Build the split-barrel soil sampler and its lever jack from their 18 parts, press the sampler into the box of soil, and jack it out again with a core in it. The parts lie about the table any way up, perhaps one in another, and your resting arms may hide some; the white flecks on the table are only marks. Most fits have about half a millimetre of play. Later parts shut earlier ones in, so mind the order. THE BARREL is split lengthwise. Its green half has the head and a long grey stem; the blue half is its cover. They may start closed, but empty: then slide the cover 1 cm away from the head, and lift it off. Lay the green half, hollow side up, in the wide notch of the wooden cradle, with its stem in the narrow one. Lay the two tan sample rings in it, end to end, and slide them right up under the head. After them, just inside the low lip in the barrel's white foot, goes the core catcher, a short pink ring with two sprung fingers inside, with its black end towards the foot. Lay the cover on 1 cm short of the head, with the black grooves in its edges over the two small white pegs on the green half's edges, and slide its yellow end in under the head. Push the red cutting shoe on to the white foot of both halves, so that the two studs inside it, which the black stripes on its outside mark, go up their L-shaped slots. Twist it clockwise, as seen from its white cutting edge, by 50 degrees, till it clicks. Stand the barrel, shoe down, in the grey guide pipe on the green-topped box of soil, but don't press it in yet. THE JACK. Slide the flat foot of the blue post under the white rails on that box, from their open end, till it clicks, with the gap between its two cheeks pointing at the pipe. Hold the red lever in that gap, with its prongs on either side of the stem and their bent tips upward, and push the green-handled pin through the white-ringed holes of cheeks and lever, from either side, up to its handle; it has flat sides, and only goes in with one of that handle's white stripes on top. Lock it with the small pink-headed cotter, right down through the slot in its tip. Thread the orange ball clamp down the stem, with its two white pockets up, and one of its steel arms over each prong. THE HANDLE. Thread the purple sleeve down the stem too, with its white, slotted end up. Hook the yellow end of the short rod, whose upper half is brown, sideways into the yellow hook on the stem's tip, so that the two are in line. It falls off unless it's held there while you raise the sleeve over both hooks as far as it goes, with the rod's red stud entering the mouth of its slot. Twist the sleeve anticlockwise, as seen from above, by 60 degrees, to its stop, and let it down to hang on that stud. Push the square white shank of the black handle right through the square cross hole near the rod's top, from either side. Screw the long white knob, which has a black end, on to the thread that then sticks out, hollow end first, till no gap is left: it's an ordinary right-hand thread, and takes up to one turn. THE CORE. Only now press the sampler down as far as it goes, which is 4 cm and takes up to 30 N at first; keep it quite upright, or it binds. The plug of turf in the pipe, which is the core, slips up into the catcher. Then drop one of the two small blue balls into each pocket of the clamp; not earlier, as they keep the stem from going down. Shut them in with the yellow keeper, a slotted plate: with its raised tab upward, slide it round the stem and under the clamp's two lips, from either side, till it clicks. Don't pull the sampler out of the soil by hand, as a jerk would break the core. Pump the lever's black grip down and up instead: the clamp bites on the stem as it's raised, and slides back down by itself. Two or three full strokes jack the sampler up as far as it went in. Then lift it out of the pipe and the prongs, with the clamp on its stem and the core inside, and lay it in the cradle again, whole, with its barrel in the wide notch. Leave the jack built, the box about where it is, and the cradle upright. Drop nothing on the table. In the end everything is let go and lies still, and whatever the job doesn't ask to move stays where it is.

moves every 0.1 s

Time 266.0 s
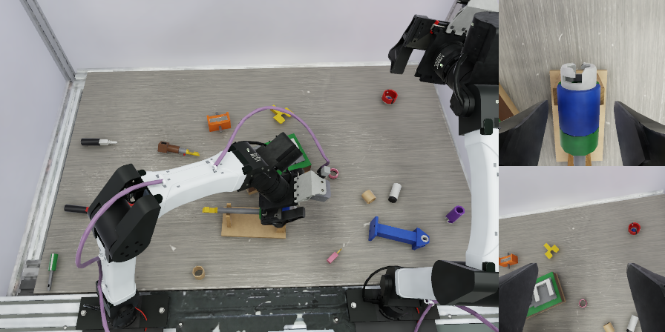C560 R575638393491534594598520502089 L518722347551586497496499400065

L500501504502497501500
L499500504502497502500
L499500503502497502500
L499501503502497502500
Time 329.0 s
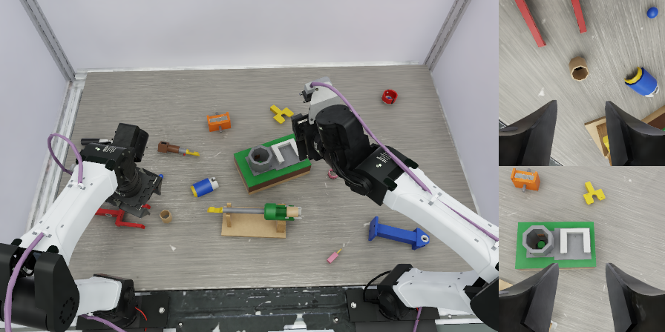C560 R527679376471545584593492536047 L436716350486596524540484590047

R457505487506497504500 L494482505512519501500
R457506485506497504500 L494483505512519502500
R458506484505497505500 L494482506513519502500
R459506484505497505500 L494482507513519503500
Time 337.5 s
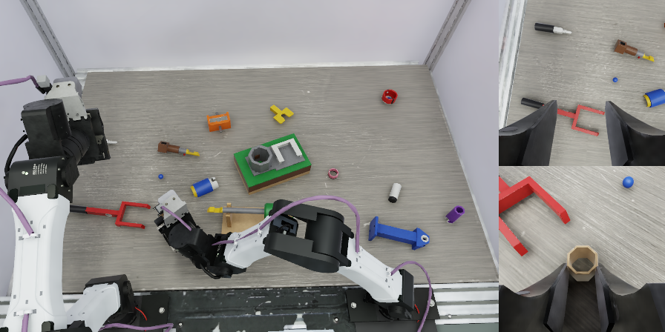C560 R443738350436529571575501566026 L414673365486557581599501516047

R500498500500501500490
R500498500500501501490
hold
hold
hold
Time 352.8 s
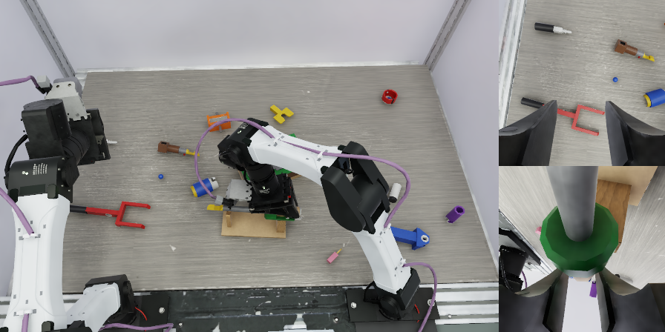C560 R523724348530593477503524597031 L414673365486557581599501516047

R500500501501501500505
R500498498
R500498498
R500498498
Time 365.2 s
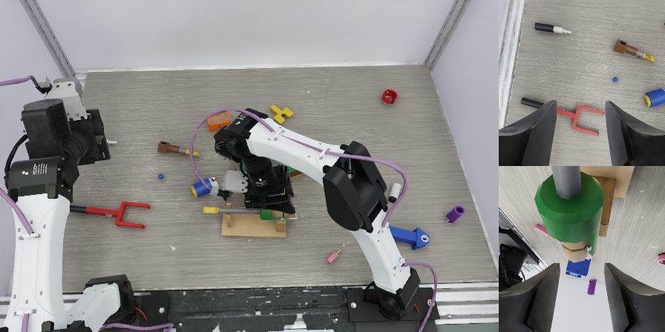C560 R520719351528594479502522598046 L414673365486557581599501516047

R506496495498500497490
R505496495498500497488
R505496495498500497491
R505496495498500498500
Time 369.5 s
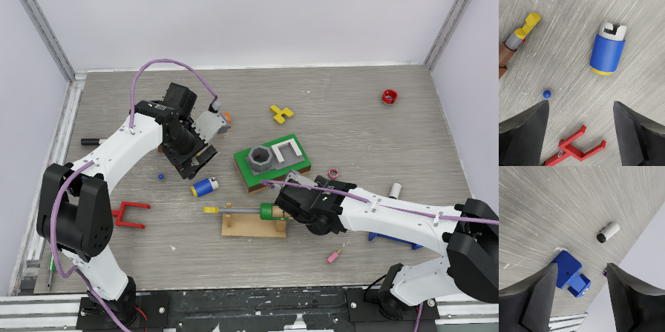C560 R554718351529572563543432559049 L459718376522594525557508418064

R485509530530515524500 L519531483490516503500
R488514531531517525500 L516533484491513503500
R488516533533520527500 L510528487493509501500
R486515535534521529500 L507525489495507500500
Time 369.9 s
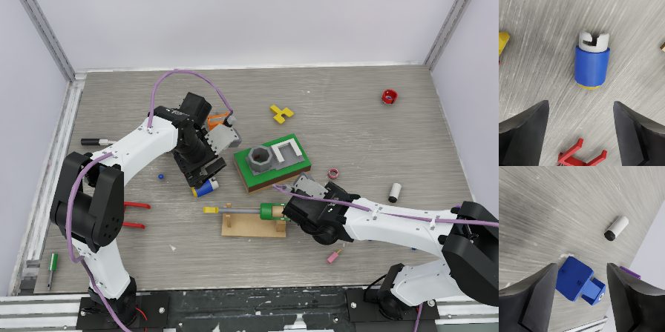C560 R559725351533566568553428544049 L462726374521596517549504413064

R478508539536521531500 L505516491496505499500
R475505540537520532500 L505509493497504499500
R473502539537520532500 L505506493497503499500
R473500539537519532500 L504506491496503499500
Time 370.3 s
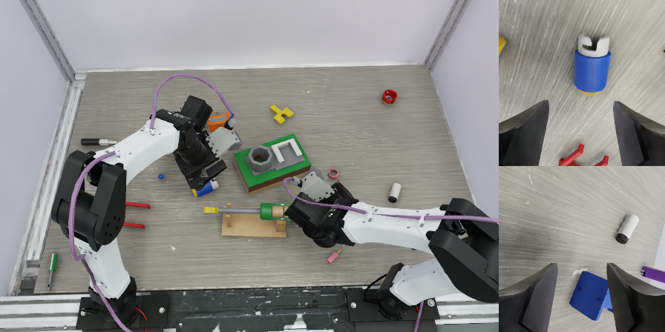C560 R560729354535559573567430525049 L463728375522596517548505412064

R471497538538518532500 L504506490496503499500
R470496538538517533500 L503506490495503500500
R470494537537517533500 L503506490495503500500
R470492537537516533500 L502504492496502500500
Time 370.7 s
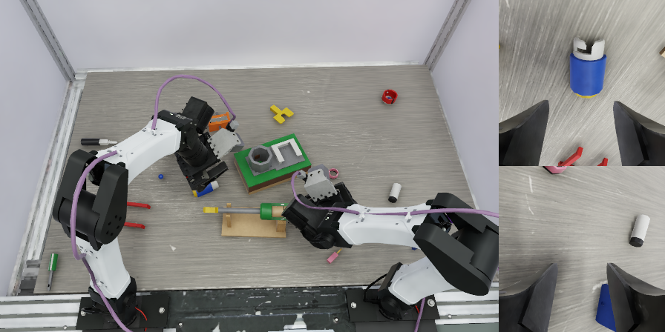C560 R557731358536550578580440501049 L464729374523596515546503411064

R470490536537516534500 L500502493497501500500
R472490535537516534500 L498500495
R474490535537516534500 L497499496
R475489536537516534500 L498499497
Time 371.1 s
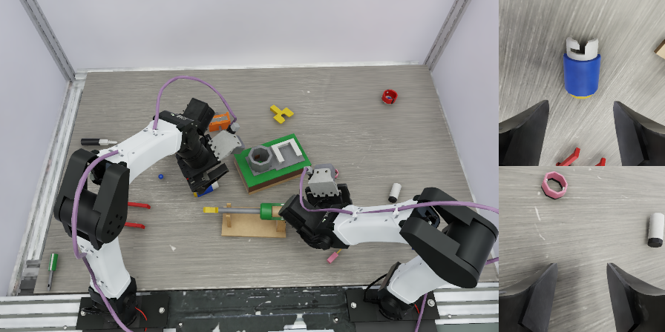C560 R555733361538542582588456482049 L464730373523596513546501411064

R477491537537515534500 L498499499
R478491538536514535500
R481489535531512530500
R482486534527509526500 L499498501
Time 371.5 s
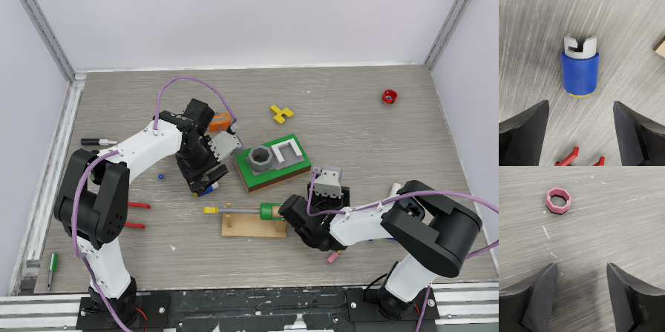C560 R553736365539536585591473469049 L464730372523597512546500411064

R483484533524507523500 L500498501
R486486532522506520500
R488488530520505517500
R488487527519503516500 L500498501
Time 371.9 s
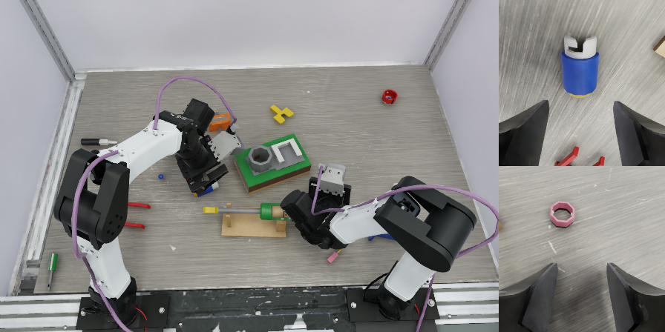C560 R553736369540534585592482464049 L464730372523597512546500411064

R488486527518503514500 L500498501
R489485527517503514500 L500498501
R488485525516503513500
R487485523516502513500
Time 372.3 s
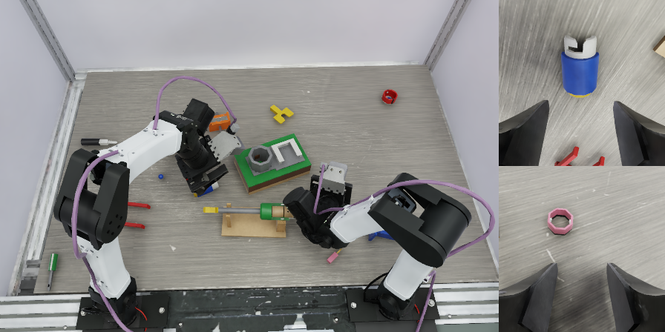C560 R554737371541533585591483463049 L464730372523597512546500411064

R485484521516501513500
R486485520515501513500
R487485519515502513500
R487485518514502513500
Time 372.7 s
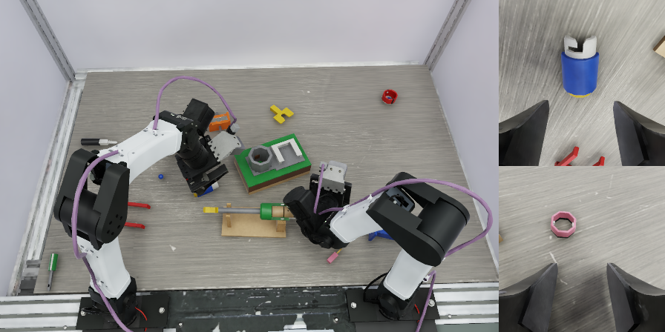C560 R554737371541532586591484463049 L464730372523597512546500411064

R487485517514502513500
R486484517514501513500
R486484516514501513500
R487484514513501512500
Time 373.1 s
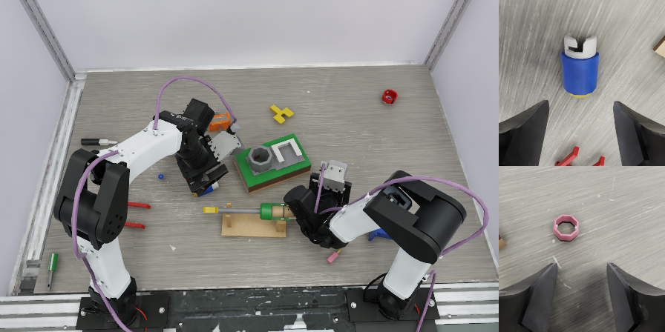C560 R553737373540530586592487462049 L464730372523597512546501411064

R488485513512501511500
R490486511510501510500
R491488509509501508500
R493491507507501507500
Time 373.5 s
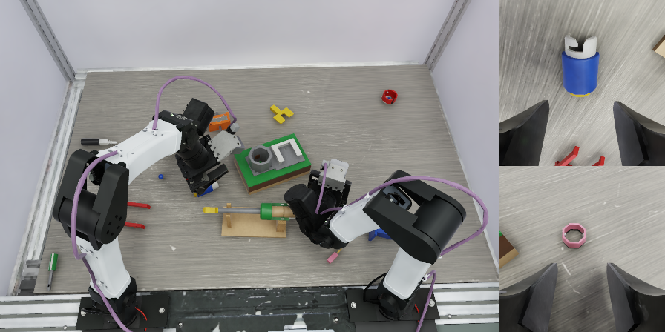C560 R552735374539528588592494461049 L464730372523596513546501411064

R494492506505500505500
R495495504503500504500
R497497503502500503500
R498498502
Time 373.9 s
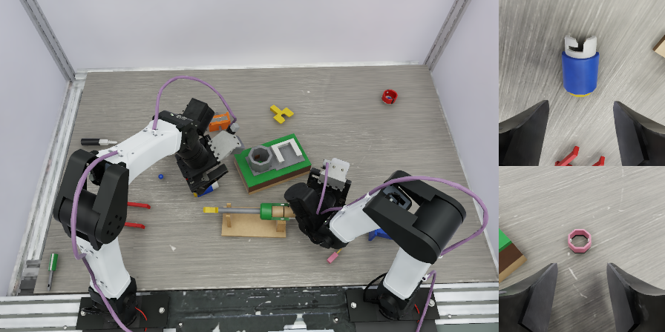C560 R551733375539526588592498460049 L464730372523596513546501411064

R498499501
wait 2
R499501503499499501500 L500506501
R498503506499498502500 L500512502501500502500
R499504510499498503500 L501518502
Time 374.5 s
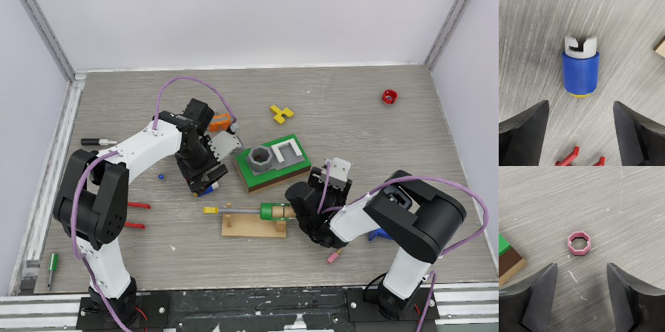C560 R551733376539526588591499459049 L464730372523597513546501411064

R498505512498497504500 L502524503
R497508512497496503500 L504527503
R497509512497496502500 L504529504
R494508509497495501500 L503526503
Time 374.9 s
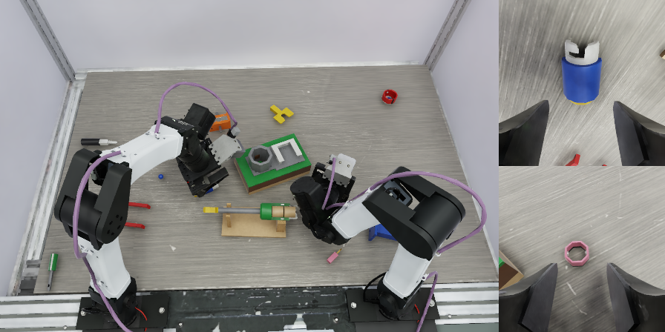C560 R553734379540527587590502457049 L464734372522596514545503411064

R495508510497495501500 L502525502
R494507511498495501500 L502522502
R495507510498495500500 L503519502
R495507510498495500500 L502518501
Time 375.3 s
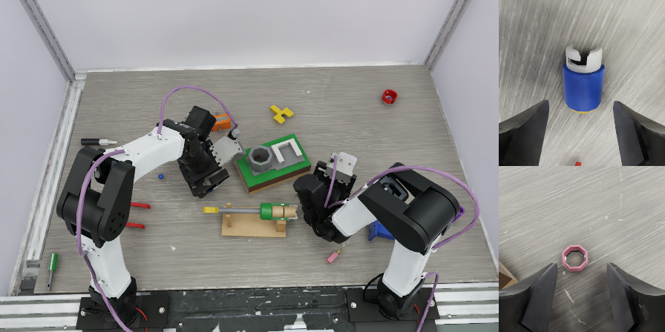C560 R554735381541527587590502457049 L464736373522596515545503411064

R494506510498495500500 L501517500
R495505510498496500500 L501516499
R496506509498496500500 L501516498
R496506510499496500500 L501516498497500501500
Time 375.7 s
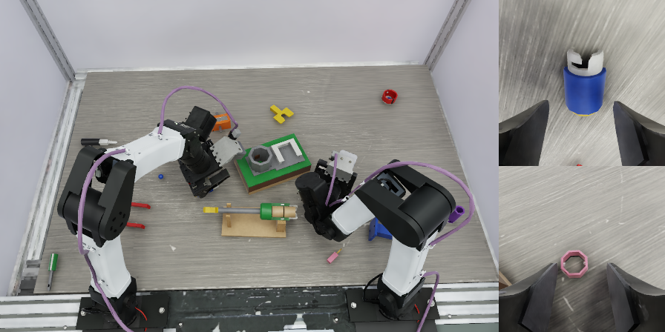C560 R555736382541527587590502457049 L464737373522596515545503411064

R495506508499496500500 L500514498497500501500
R494505506498496500500 L500509499
R492503505498495500500 L501502500
R492502505499495501500
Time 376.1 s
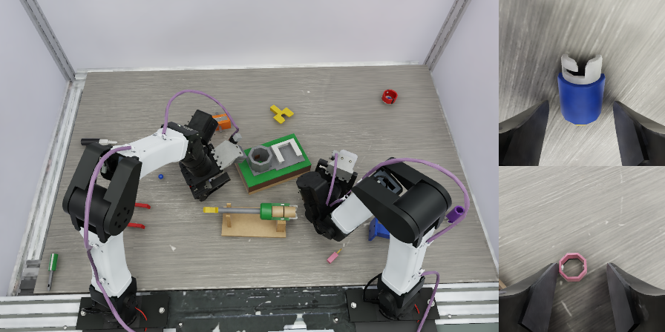C560 R556737383541527587590501457049 L464740373521597513545502411064

R492502504499496501500
R492502504499496501500
R494503503498496500500
R495502502498497500500
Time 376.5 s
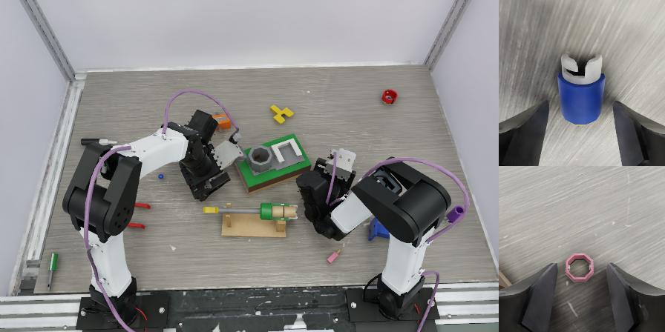C560 R554737384538528588591502460049 L464740373521597513545502411064

R497502501
hold
hold
R502501498
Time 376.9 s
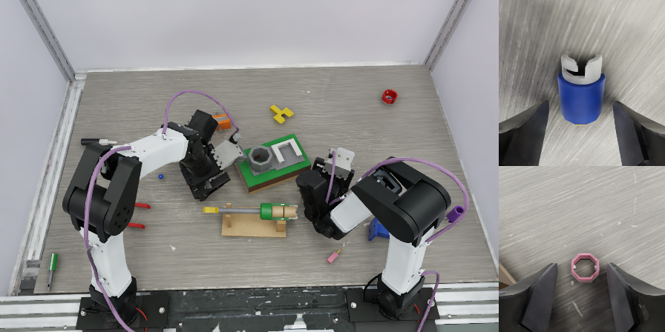C560 R553737385537529588592502461049 L464740373521597513545502411064

R502501498
R502502498
R502501498
R502501499
hold
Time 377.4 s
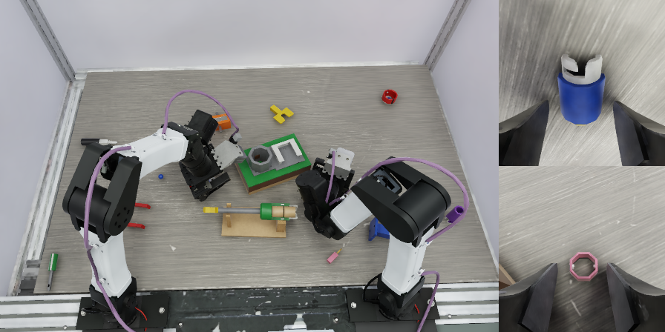C560 R553738384537529588592501461049 L464740373521597513545502411064

R501500499500501500466 L501499501501500500466
R501500499501501500466 L501499501501500500466
R501500500501501500475 L501499501501500500475
R501499500501500500491 L499499501500500500491
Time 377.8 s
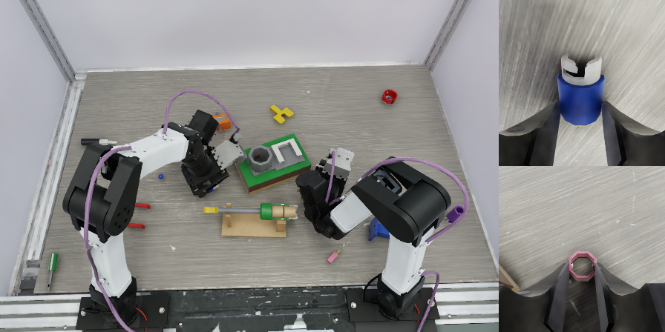C560 R554738384537529588592501461026 L465740373522597513545502411041

R501499500501501500491 L499499501500500500491
R501499500501500500491 L499499500500500500491
hold
hold
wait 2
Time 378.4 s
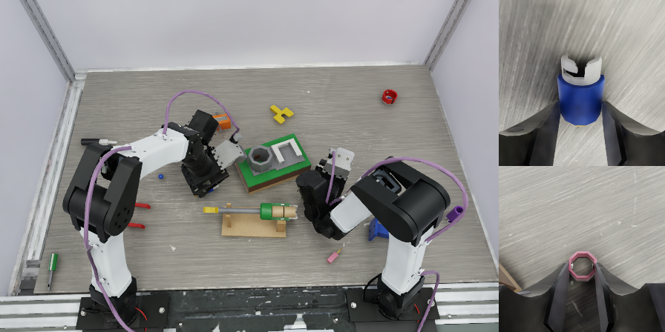C560 R553738385537529588592502461026 L465740373522597513545502411041

R502501498
hold
hold
hold
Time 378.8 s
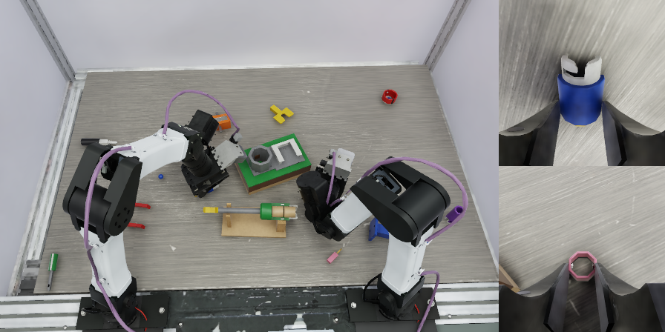C560 R554738384537529588592501461026 L465740373522597513545502411041

hold
R497493503501500501490 L502493503501500500490
R494487505 L503487507502500499490
R493480505 L503481506
R493474506 L503475506
R491465507502500502490 L503467505
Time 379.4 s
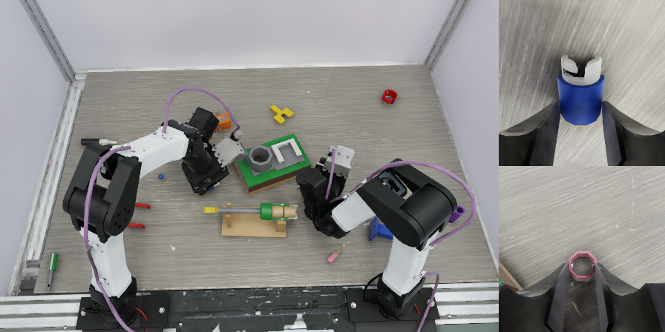C560 R553734385537529588592501461026 L465738374522597514545502411041

R490462506501499502490 L502460503
R488457501498497500490 L504451503501500498490
R485455495495495498490 L506445502
R482459483490490495490 L513446501501500496490
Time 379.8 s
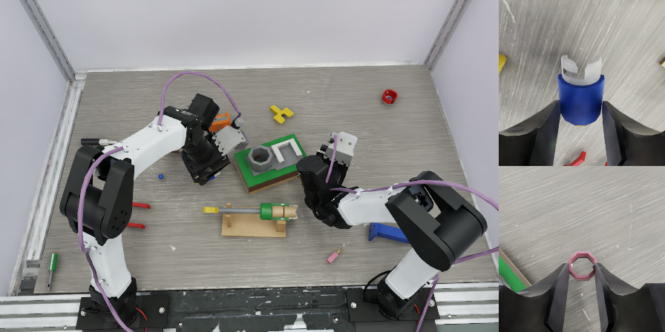C560 R551721386536528589592502462026 L467727377523596516545504411041

R478467473486486492490 L519450500500499495490
R478482462481483488490 L528458499499499494490
R480493457478482486490 L535464500498499492490
R483504454477481484490 L540471501498499491490
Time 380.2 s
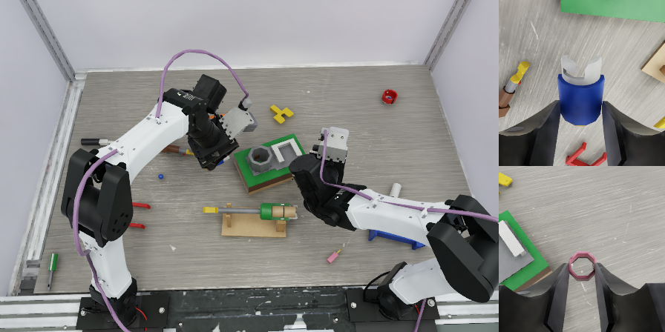C560 R546713379529534590596492472026 L473716380527594520546506411041

R486509452477481484490 L542480500496499491490
R489511452478481485490 L542488499494498492490
R491510454479481485490 L543489498494498492490
R493508457480482486490 L544487498495498491490
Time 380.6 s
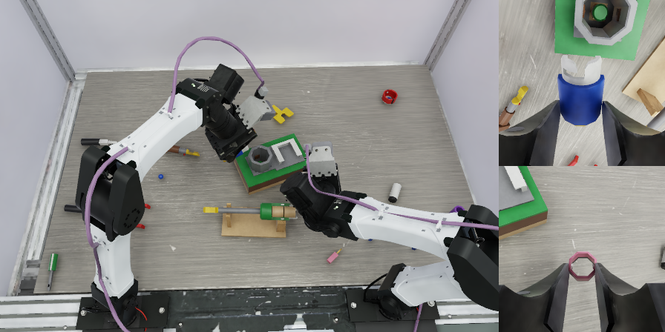C560 R544717366520546586596472492026 L485710382535592520546502411041

R494506458481482485490 L545485497495499491490
R495503461481482485490 L546484495495499490490
R496501462481482484490 L547485494495499490490
R497499466482483484490 L546486491494499490490
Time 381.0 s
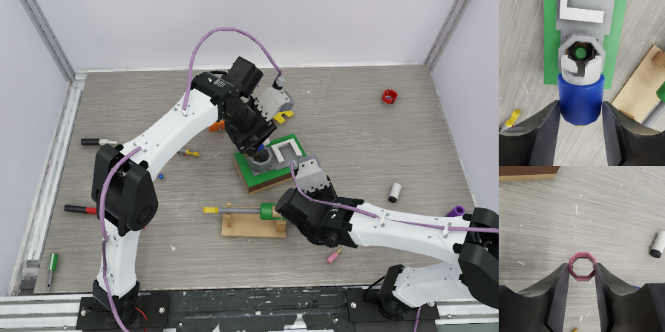C560 R543719355515557581588456515026 L500704383543588520546498411041

R498497467482483483490 L545486490494499490490
R499496470482483482490 L543487490494499491490
R499495471481483481490 L539488490494500491490
R498495474481483481490 L532493489494500493490
